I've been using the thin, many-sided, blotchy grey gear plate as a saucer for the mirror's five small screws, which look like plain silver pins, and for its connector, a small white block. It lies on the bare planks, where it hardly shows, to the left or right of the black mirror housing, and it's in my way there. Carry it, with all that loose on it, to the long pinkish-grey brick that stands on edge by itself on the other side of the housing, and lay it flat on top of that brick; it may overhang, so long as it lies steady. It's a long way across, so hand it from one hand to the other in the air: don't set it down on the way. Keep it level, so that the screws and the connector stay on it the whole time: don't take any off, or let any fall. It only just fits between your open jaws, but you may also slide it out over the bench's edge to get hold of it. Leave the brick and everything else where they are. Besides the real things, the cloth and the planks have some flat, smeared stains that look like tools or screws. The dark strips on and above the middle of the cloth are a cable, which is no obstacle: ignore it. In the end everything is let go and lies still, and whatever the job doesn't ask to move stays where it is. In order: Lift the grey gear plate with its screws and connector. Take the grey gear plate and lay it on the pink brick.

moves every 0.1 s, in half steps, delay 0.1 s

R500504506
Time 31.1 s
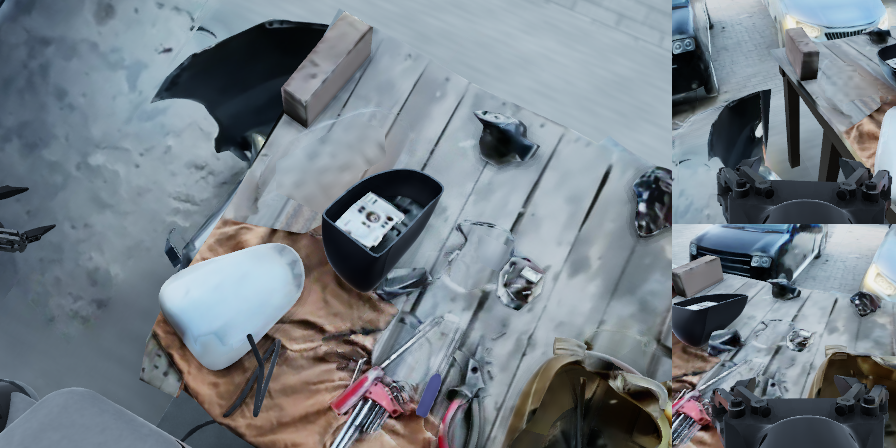C570 R571781254514557581599495486090e493750134 L372785365560561552563503423089e306749242

R502506511
R505518531499502501500e528462498
R504528548e545452499
R498550571494500503500
R503558588493502504500
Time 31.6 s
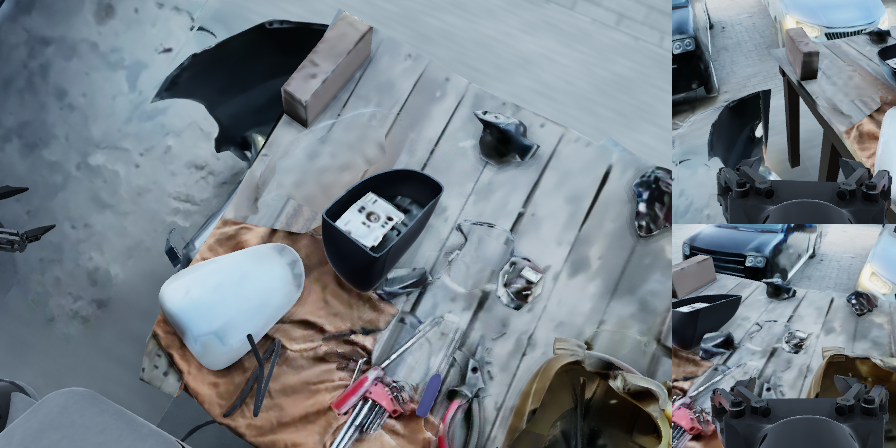C570 R574785261517558580598495483090e500745134 L372785365560561552563503423089e306749242

R501560606493500504500e615478535
R500562615494500503500e627468548
R499572613493498504500
R502572613493500504500
R506566612494502503500
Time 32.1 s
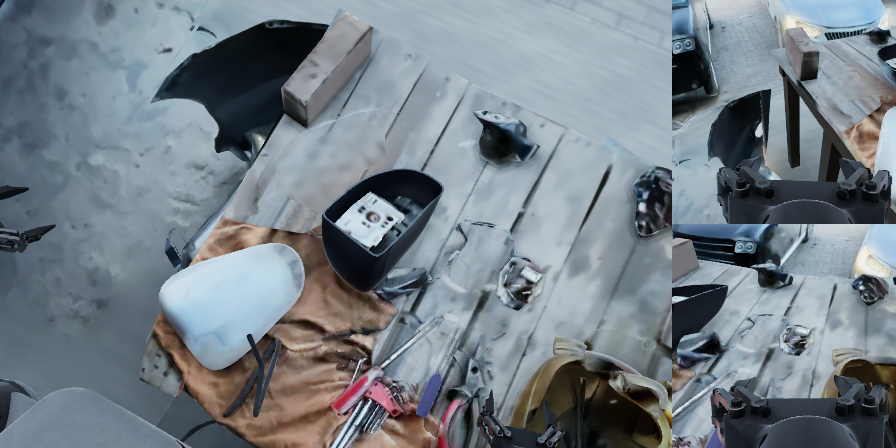C570 R577801285519562576598496478090e526741145 L372785365560561552563503423089e306749242

R503564612494504503500e621470600
R505562602494510503500e612464609
R500564593493514504500
R497560579493522504500
R499554572491528503500
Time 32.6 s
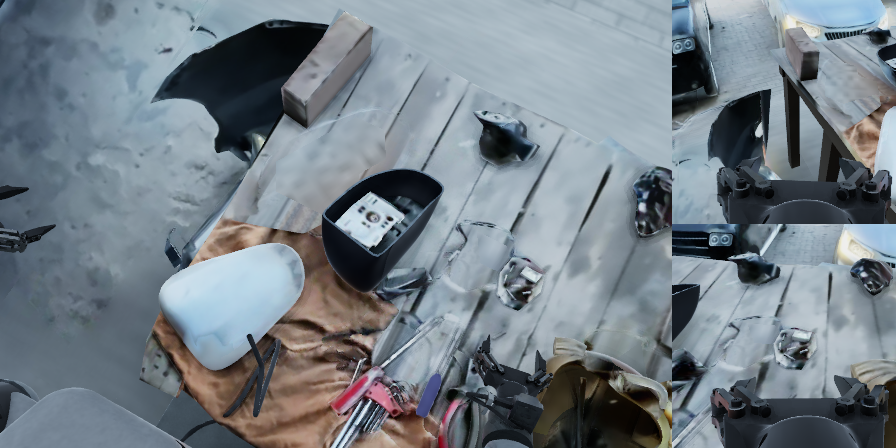C570 R581815309527566571594499466090e552736170 L372785365560561552563503423089e306749242

R495552568491532503500
R495552568491532503500
R492550565491530503500
R494546561493530501500
R494536552496524501500
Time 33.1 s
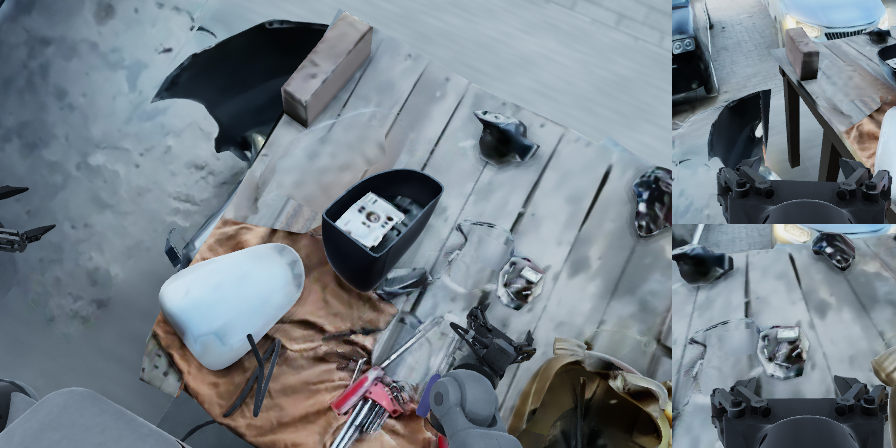C570 R583827323545570555578498437090e566730202 L372785365560561552563503423089e306749242

R493528545496518501500
R498518527497512500500
R496508520499506501500
R498506507
R501500504
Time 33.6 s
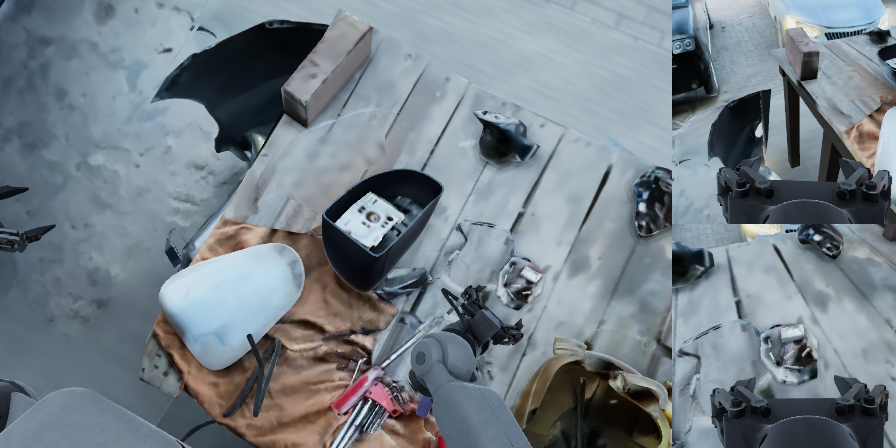C570 R582832330551572547569498428090e568731220 L372785365560561552563503423089e306749242

hold
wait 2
R504504504
R507506507
R514518515
R519526523
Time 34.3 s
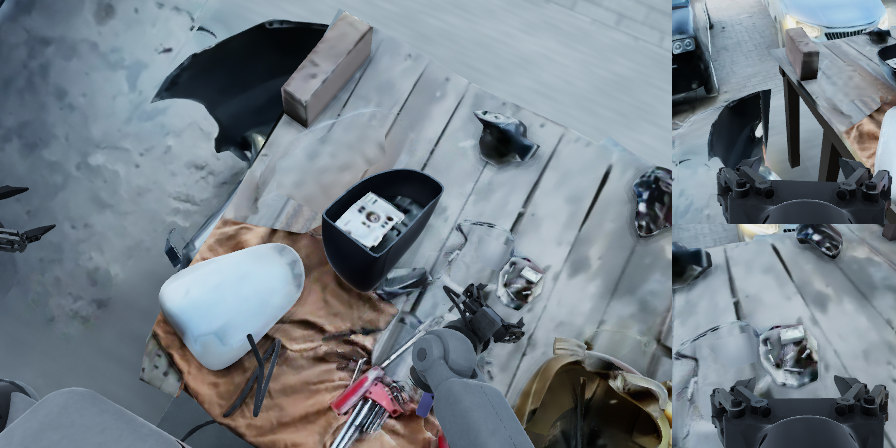C570 R583833331551572546569497428090e568731222 L372785365560561552563503423089e306749242

R524534529
R526536533
R524534529
R522530526
R520520522
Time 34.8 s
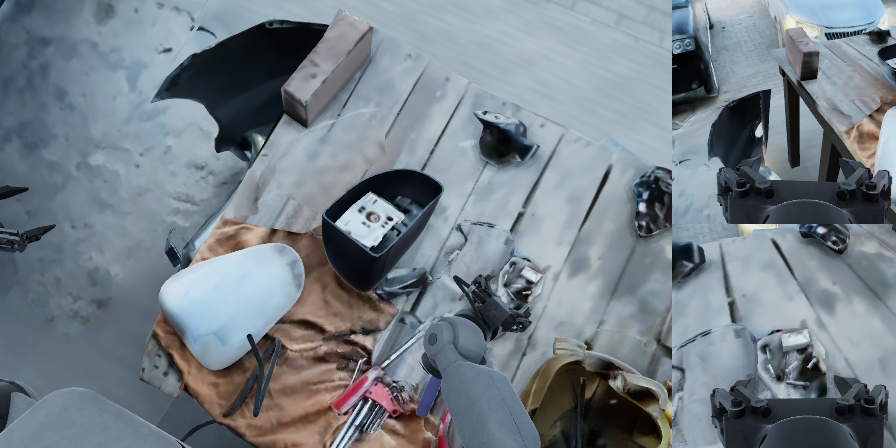C570 R589840338551572546569498428090e567734229 L372785365560561552563503423089e306749242

R518514519
R516508518
R512506516
R508502512
R504502507
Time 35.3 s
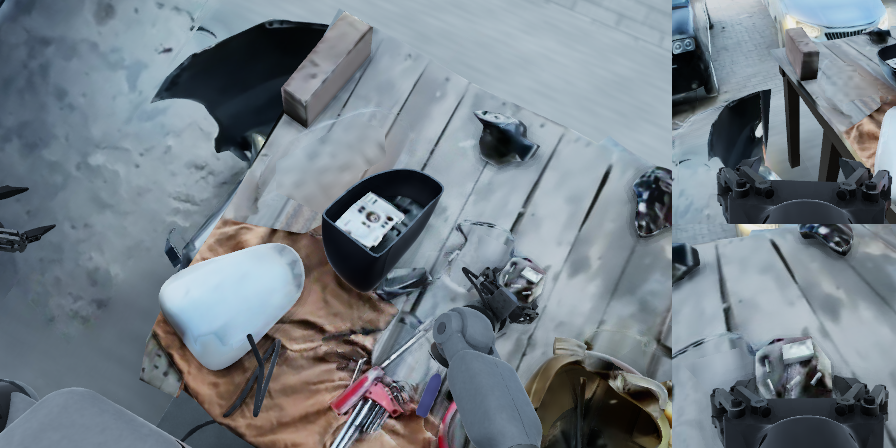C570 R594843343552572547569498427090e566735234 L372785365560561552563503423089e306749242

hold
hold
hold
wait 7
R499502499500498500460
R499502499500500500460
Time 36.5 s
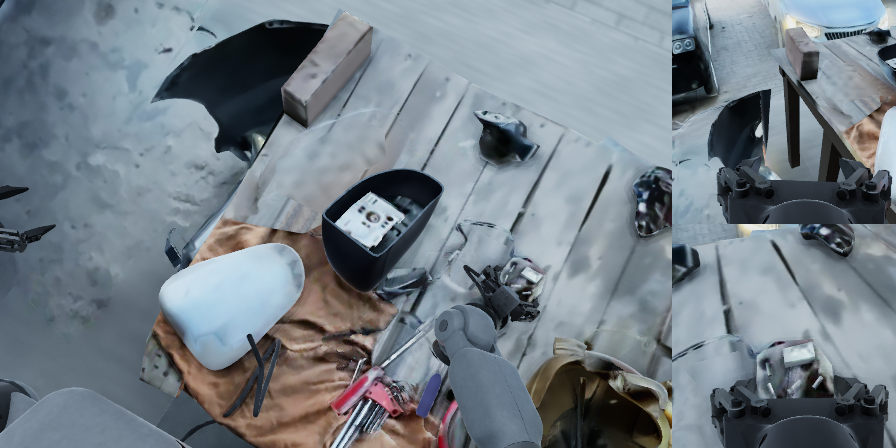C570 R594843343551572547569498428088e566736234 L372785365560561552563503423089e306749242

R500502497500500500460
R500502497500500500460
R500502497500500500460
R500502497
R500502497
R500502497
R500502497
R500502497
R500502497
R500502497
R500502497
R500500497 L507500502503502500460
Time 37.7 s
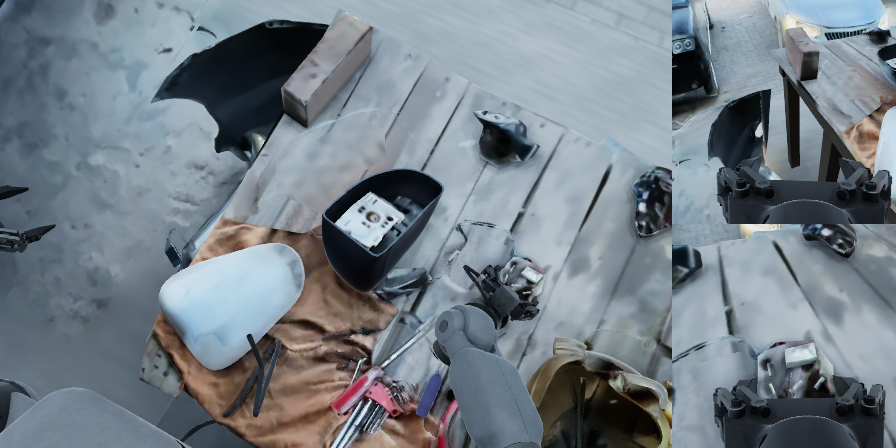C570 R594843344551572547569498428086e566735234 L372785365560561552563503423089e305749242

R497496497 L514500503503504500460
R494484497 L537498507510510499460e491470511
R493472498499496499490 L555496512516514499470e488464519
R490446501501490499490 L580502510518520499482
R487428501501484499490 L603496516524526499491
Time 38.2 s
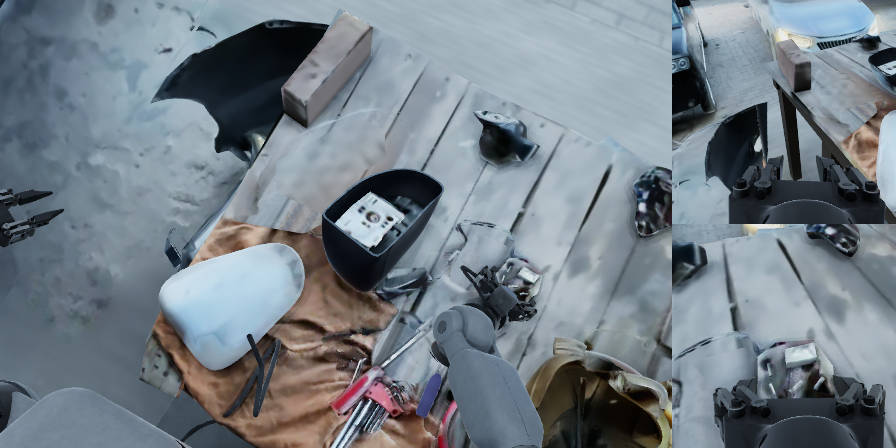C570 R592841343549573548571497430086e567734231 L380784367565555552558510419036e304745246

R480410499504474499490 L620494517528532498500
R477400499504468499490 L625492520533534497500
R475396493504466499490 L625494520533532497500
R473392495504462499490 L625496520531532498500
R463400499504460499490 L625496520531532498500
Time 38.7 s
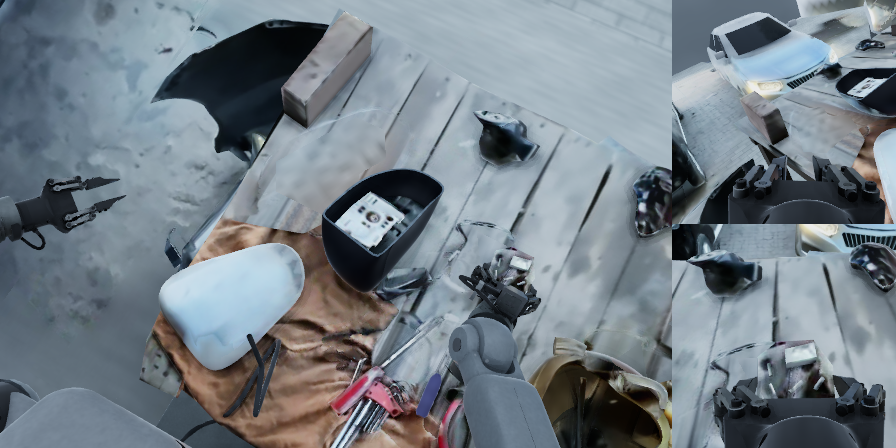C570 R583821342533573559588498453086e568727216 L410782373579540546534534412031e301746266

R460406507504462499490 L622496523531532498500
R443424518504462499490 L618498521531532498500
R434432529506460497490 L612500521533530500500
R420448534504460499490 L601504515534526498500
R415454538503460497490 L596506509535526497500
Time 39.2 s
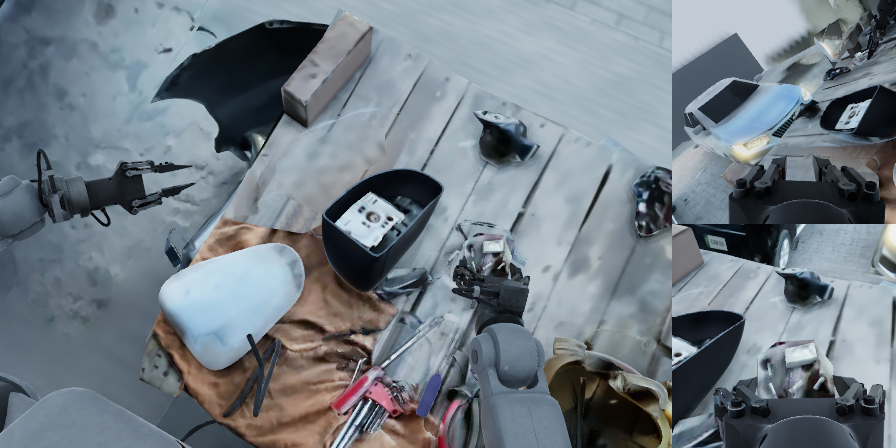C570 R568805345509573568599499488086e567723206 L441779378591526533511559420031e305738298

R409458541503458497490 L582512500535524497500
R409458544503458497490 L572516495537520498500
R414460545503458497490e498458554 L565518491537518496500
R411460545503458497490e495452562 L566516485538520494500
R415462544502458496490 L563520485538518497500
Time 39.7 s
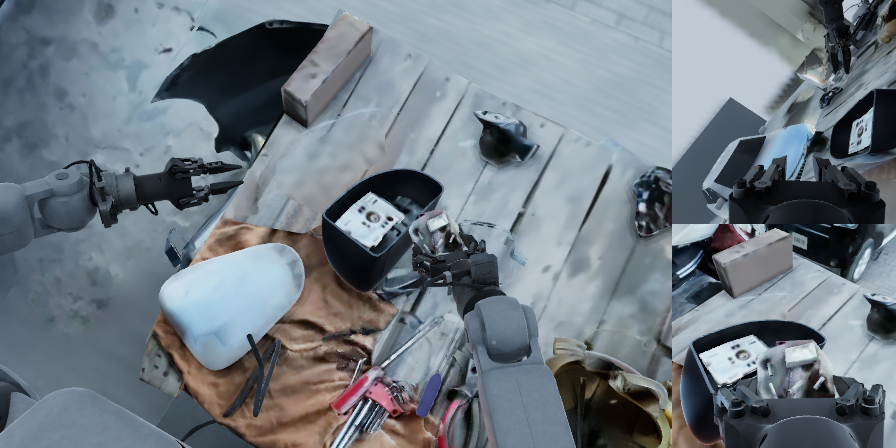C570 R546798352485572567597500522086e567719213 L460779378597514522502582442031e316730320

R412464544503458497490 L564518487538518497500
R411464545503458497490 L563516488538518494500
R408464545503458497490 L563516491540518496500
R412466544503460497490 L560514491537516496500
R418470541503462497490e473468583 L557510494536516494500
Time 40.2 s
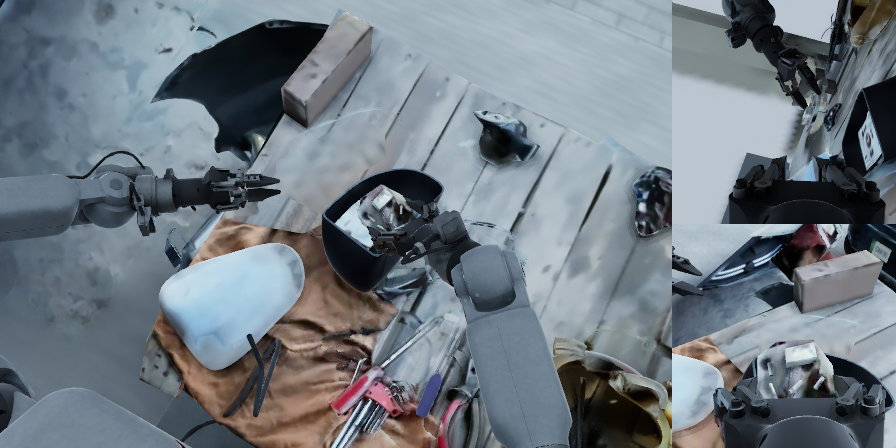C570 R521790362459572556580499560086e564710232 L478783373600503507498598479031e333729337

R434474534503470497490e475472570 L545510496528512495500
R448480529502476496490 L535508500523510498500
R470486520503484497490 L521504499516506499500
R482490516501492499490 L513502502509502497500
R494492508 L506502500
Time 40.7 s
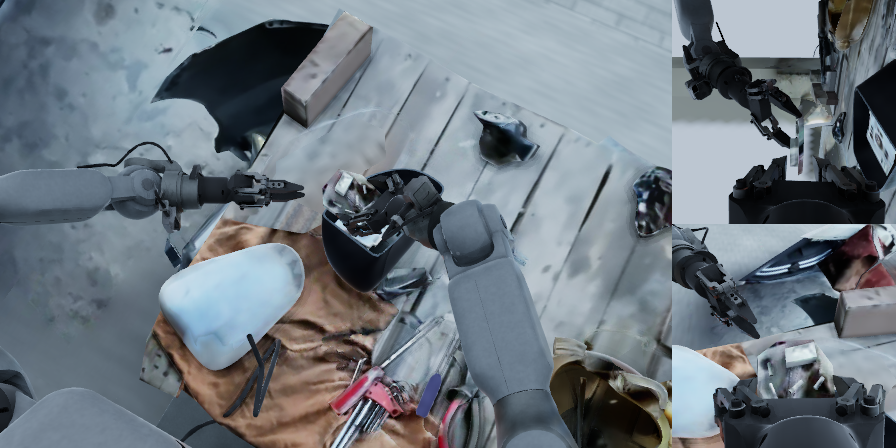C570 R508786368448572546565499576086e559705246 L488784372600500498500600500031e343731345

R500492506 L503502500
R501492504
R503494506
R503494506
R501492504
R500494503
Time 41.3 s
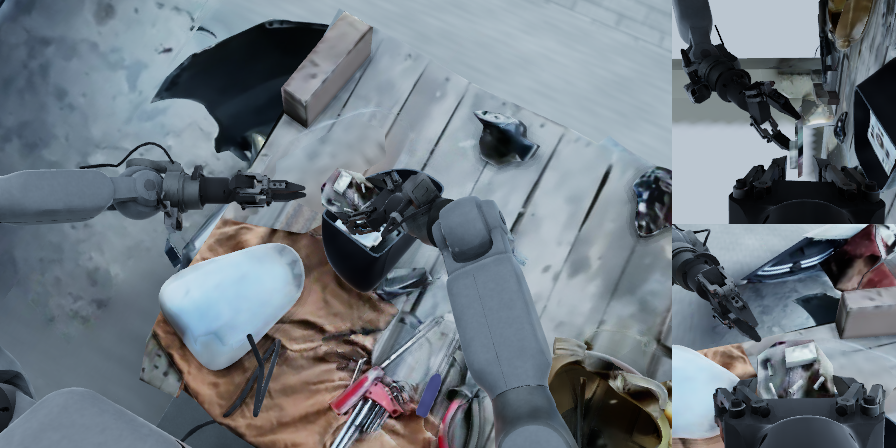C570 R507786368448572545565499576086e559705247 L488784372600499497501600500031e344731345

R501496501
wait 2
L503500500
L508500500
L518498499
L526500498
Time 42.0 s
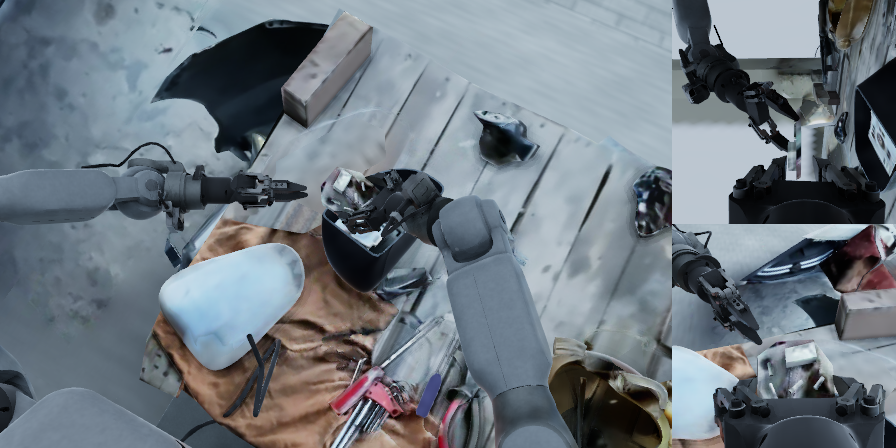C570 R507785368448572546565498576086e559705247 L489784372600499497501600501031e345731346

L533502497
L537502498
L537500498
L531500498
L521504499
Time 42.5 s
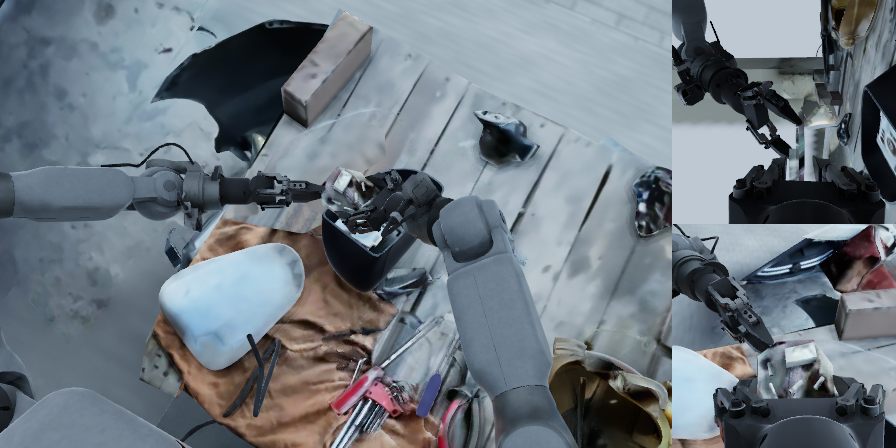C570 R507785368448572546565498576086e559705247 L498783371600498497502600501031e351732349

L511504500
L504504502
hold
hold
hold
L500500500500500503469
